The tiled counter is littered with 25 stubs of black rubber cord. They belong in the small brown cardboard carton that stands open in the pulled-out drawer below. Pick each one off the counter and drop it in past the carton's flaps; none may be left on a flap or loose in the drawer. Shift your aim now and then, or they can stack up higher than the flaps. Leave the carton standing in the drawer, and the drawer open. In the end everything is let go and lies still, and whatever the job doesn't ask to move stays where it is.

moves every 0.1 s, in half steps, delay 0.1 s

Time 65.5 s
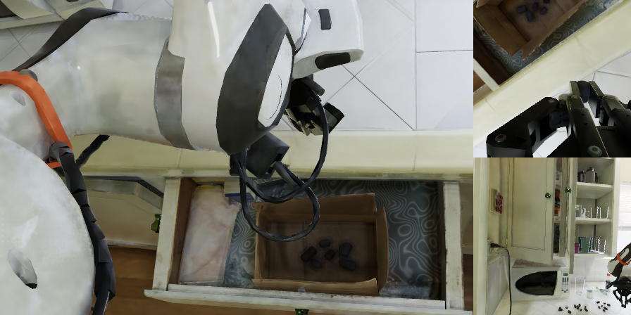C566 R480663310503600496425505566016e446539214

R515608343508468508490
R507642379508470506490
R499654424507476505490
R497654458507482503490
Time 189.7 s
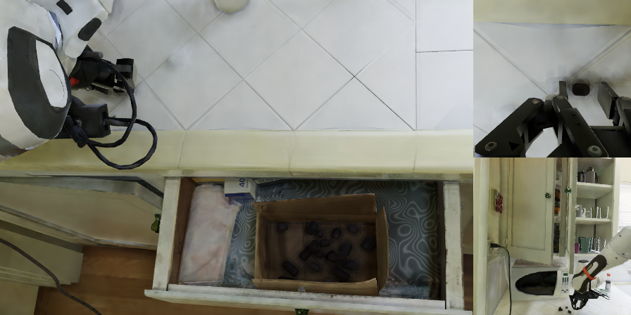C566 R410674340502598520400500509034e428549228

R500498500500500500471
R500484498500500500481
R499470496500500500484
R511444483500500500484
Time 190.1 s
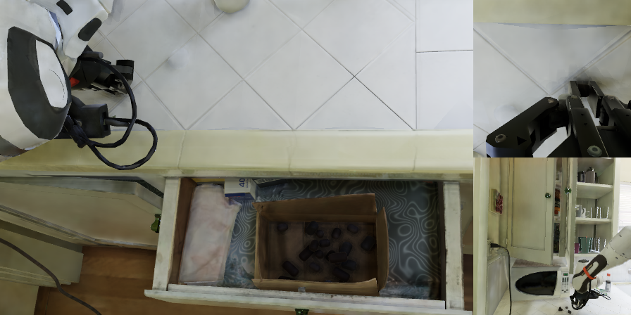C566 R410673340502598520400500509016e429549228

R524422470500500500484
R568424448498500500490
R609434430494500501490
R645460416492498502490
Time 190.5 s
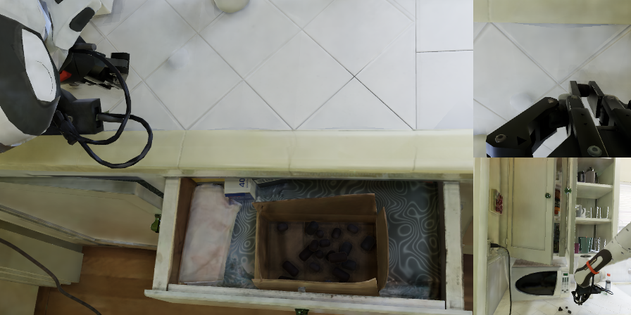C566 R414664336503598520401500510016e432544222

R663480407490498502490
R664494401488496503490
R654500395489496505490
R641500388489496507490
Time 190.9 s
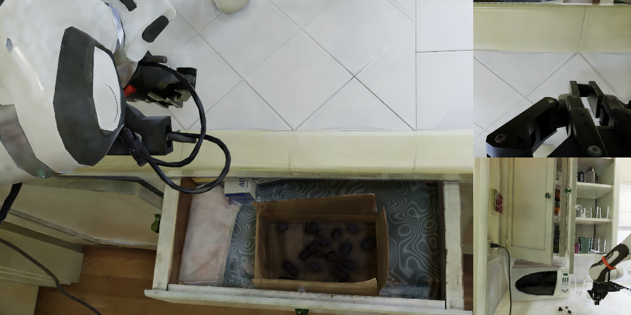C566 R440661324504599514401502512016e440538212

R631500382489496507490
R620504370489496507490
R612508362489494507490
R599540367491494506490
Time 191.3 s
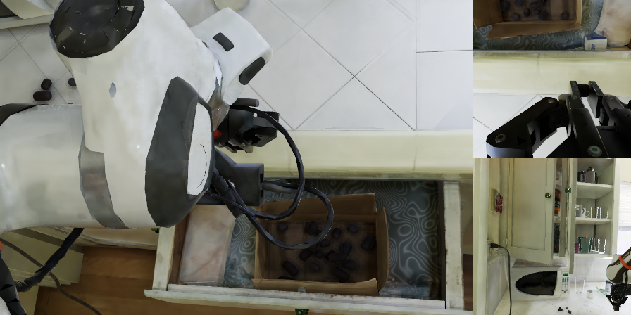C566 R461663306503600507401502512016e446535203

R590568375493494504490
R569610406495494503490
R554642439496494501490
R533652474
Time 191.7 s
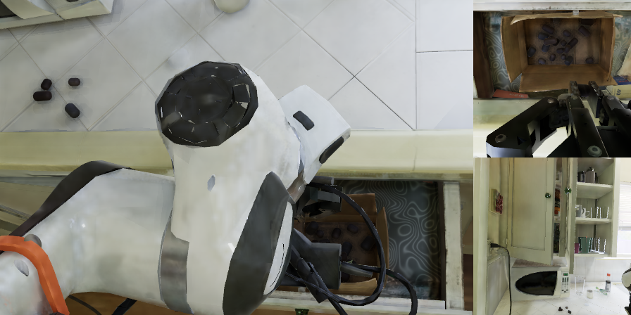C566 R474673286499600500401499511016e450534198

R526654498
R524628515
R522602524501498496490
R521564528
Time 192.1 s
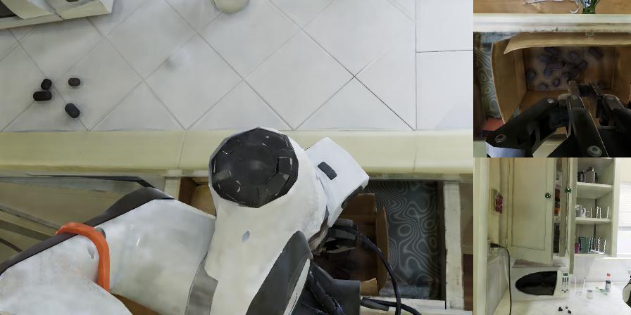C566 R475692280498600498401498510016e448538212

R522532532505498497490
R520514532505498497490
R519506530508498498490
R517504529506498499490
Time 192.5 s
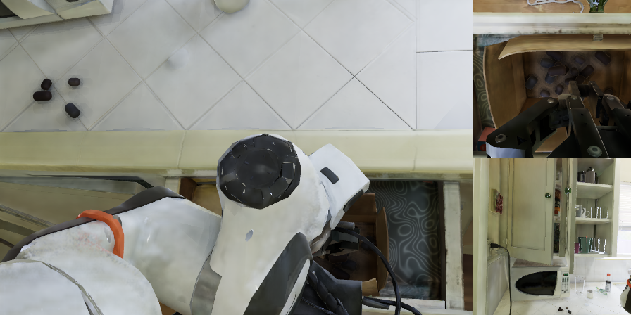C566 R475697281499600497401500510016e448541218

R516506525506498499490
R515508521
R509508514
R506508507
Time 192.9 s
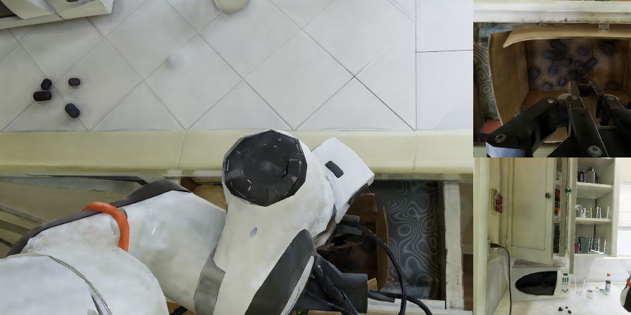C566 R477697283500600499400500510016e448542219

R501504504
hold
hold
R498496498
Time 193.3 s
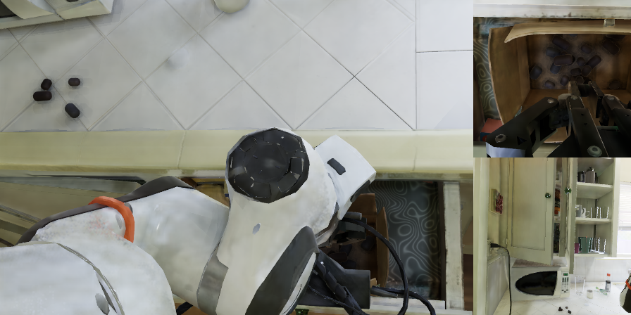C566 R478698284500600499400500509016e448543221

R498496498
R498496498
R498496498
R498496498
R498496498
R498496498
R498496498
R498496498
R498496498
R499498496
R499498496
R499500494
R499500494
R499500494500500500517
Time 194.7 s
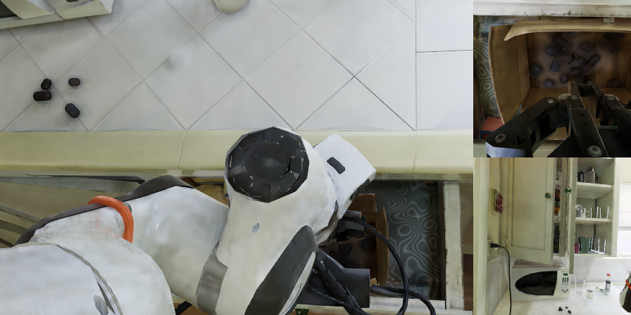C566 R478698284500600500400500509016e448543221

R499500496500500500517
R500480498500500500517
R500460500500500500508
R497412503502496502500
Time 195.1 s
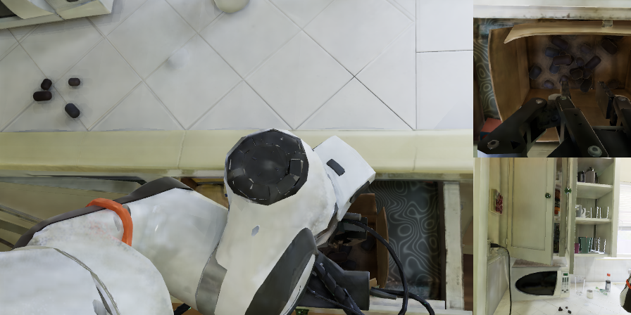C566 R477697284500600500400500509034e448542219

R491372504501492506500
R471340519507482511500
R454322531510474516500
R424344561517464519500
